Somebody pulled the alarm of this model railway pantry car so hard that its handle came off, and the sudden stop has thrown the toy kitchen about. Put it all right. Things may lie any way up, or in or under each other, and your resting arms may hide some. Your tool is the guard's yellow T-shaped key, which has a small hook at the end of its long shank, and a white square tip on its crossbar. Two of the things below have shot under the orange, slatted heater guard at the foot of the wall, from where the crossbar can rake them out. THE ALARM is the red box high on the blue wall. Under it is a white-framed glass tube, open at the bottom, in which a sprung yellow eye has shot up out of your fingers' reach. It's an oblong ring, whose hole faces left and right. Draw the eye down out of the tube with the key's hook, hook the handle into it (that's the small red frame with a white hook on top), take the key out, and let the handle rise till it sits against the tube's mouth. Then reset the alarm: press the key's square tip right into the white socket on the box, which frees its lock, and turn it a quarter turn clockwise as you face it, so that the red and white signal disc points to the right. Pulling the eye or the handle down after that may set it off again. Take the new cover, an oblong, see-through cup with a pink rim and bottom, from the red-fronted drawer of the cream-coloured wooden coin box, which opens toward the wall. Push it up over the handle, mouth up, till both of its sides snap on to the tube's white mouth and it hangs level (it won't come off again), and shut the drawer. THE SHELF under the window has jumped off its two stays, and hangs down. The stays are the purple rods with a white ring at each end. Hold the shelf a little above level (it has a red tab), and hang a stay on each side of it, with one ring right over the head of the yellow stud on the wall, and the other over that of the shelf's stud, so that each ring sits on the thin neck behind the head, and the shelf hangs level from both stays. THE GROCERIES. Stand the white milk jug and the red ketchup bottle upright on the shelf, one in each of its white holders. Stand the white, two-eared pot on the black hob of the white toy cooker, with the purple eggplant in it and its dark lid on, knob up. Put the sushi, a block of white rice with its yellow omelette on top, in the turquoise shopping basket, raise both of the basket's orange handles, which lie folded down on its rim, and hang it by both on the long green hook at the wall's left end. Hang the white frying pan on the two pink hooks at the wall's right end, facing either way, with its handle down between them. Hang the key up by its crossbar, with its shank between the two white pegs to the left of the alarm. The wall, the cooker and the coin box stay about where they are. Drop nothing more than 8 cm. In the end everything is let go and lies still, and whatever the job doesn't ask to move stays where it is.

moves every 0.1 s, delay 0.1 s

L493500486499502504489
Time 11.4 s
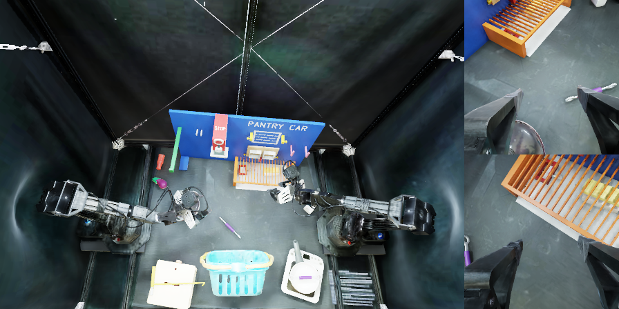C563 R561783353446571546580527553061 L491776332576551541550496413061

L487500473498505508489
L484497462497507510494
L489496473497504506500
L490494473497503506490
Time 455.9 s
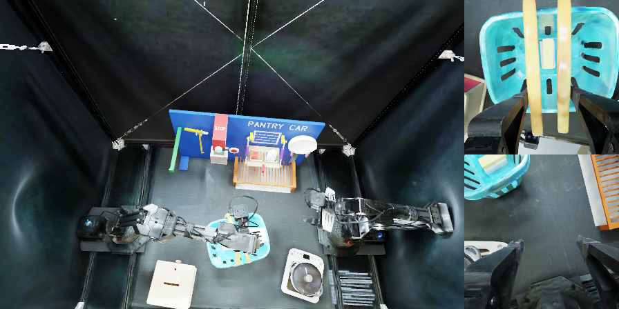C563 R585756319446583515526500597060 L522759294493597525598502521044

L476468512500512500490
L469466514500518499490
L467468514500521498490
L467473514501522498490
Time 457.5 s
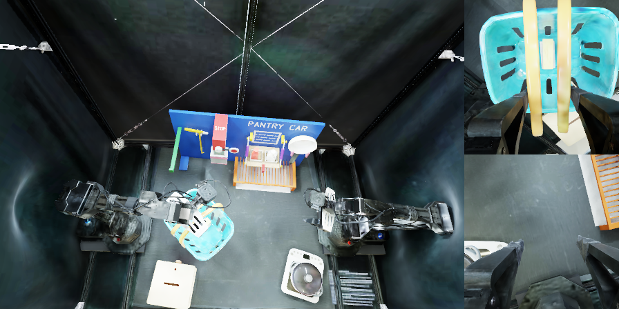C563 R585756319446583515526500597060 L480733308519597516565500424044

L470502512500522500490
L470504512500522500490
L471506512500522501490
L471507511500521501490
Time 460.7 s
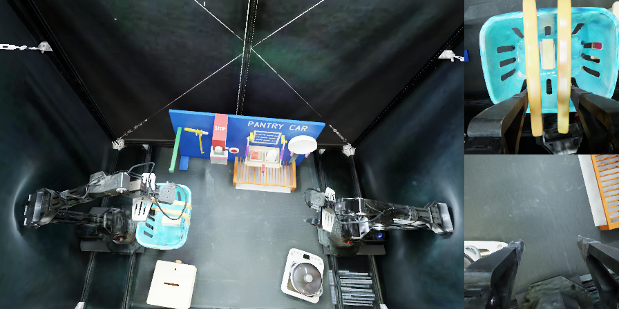C563 R585756319446583515526500597060 L450737318525597497491499400044

L502501533
L503500535502498499490
L505499536
L504497532
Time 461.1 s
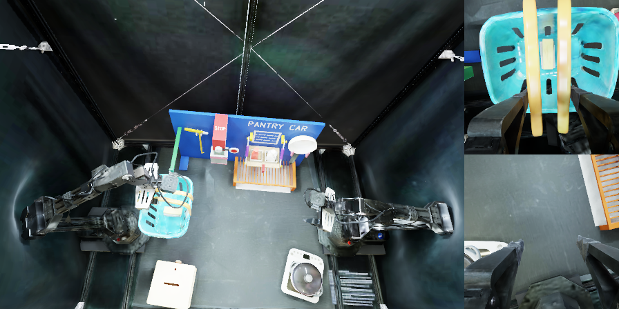C563 R585756319446583515526500597060 L451738330525597499491501400044

L504496535502499498490
L505495537502500497490
L504495529501500497490
L503495530
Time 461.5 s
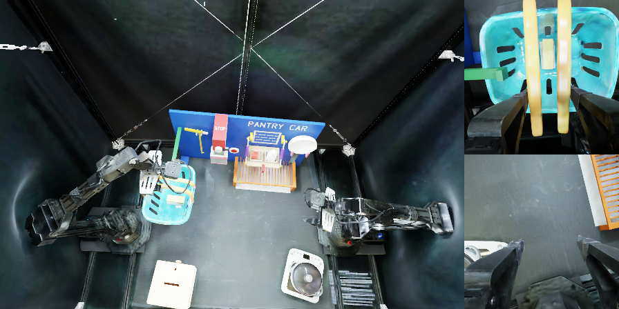C563 R585756319446583515526500597060 L452739341525597499492501400044

L504494533
L504494539
L504494538
L504494526
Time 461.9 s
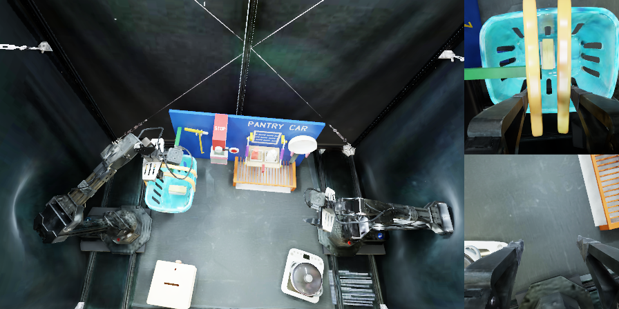C563 R585756319446583515526500597060 L453739354526597499492501400044

L503493521
L503493520
L502493519
L502493516
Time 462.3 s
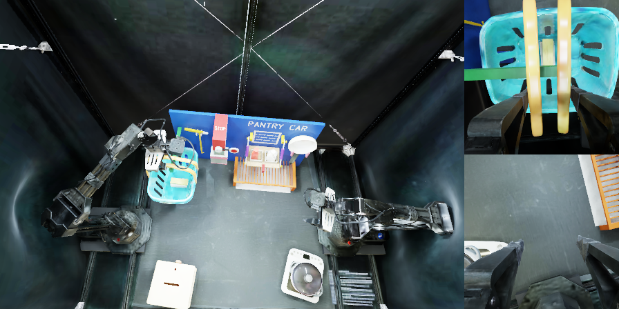C563 R585756319446583515526500597060 L454739362526597499492501400044

L502493513
L502496508
L501499505
L501500503
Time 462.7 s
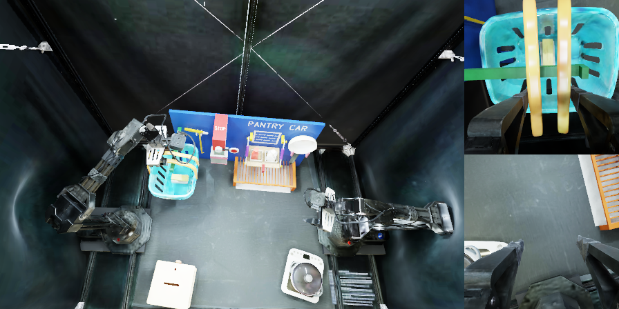C563 R585756319446583515526500597060 L454740365526596499492501400044

L500503502
L500505501
hold
hold
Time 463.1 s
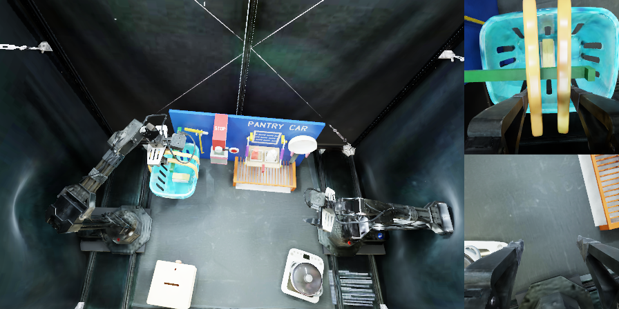C563 R585756319446583515526500597060 L454742366527596500492502400044

L499497499
L500497499
L500497499
L499498499
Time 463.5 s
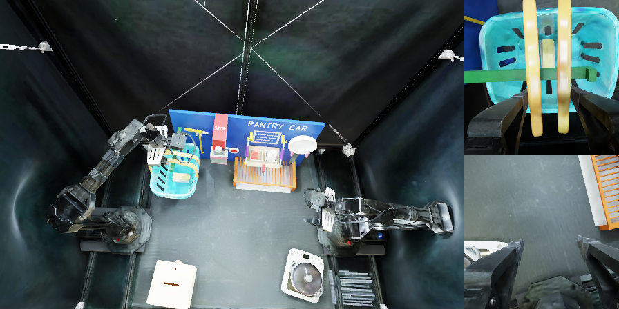C563 R585756319446583515526500597060 L454742366527596499492502400044

L500498499
L500498499
L500498500
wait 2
L499505500
L498511500
L499513500
L499512500
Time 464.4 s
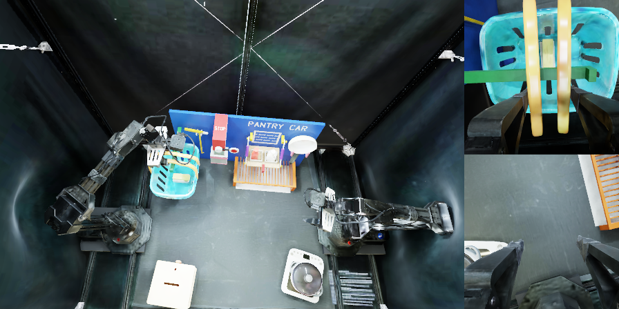C563 R585756319446583515526500597060 L454744366528596500492502400044

L500510500
L500508500
L500505500
L500505500
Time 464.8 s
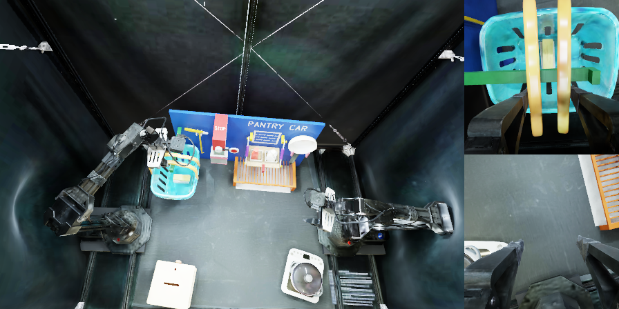C563 R585756319446583515526500597060 L454745366528596501492503400044

L500505500
L500505500
L500505501499500501517
L500505501499500501517
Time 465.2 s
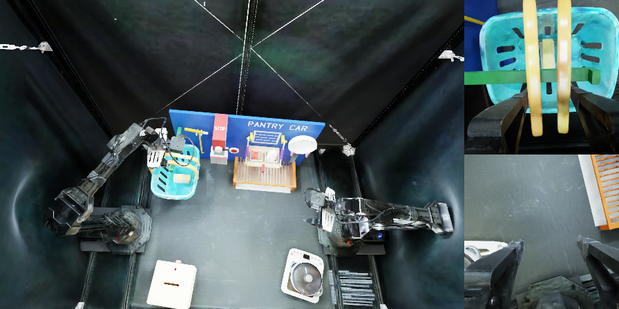C563 R585756319446583515526500597060 L454745366528596501492503400045

L500505500499500501515
L500502500
hold
hold
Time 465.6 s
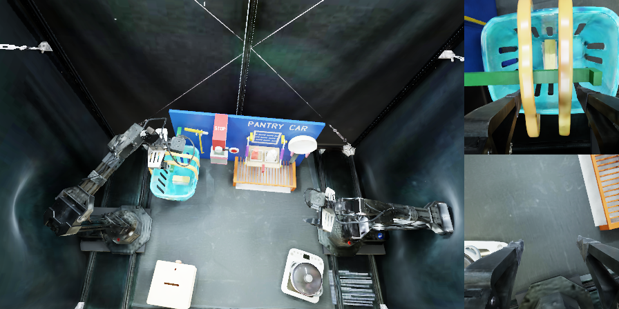C563 R585756319446583515526500597060 L454746366528596500492502400060

hold
L498494500
L496488500
L495480501
L495476502
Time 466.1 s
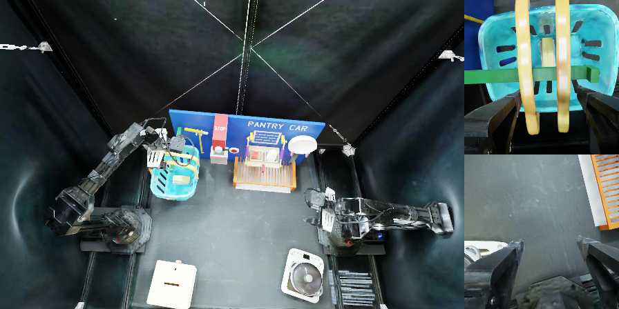C563 R585756319446583515526500597060 L453745365527596499492501400060

L493468501
L491461501
L490458501
L489458500
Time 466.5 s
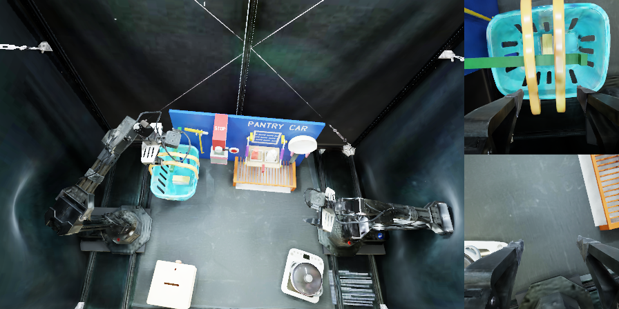C563 R585756319446583515526500597060 L450733366527596499492501400060

L493471500
L497485500
L500493500
L501495501
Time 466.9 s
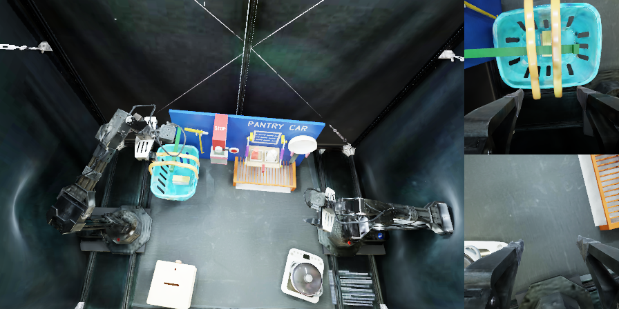C563 R585756319446583515526500597060 L448727365527596499492501400060

L501495501
L500497501
L500498501
hold
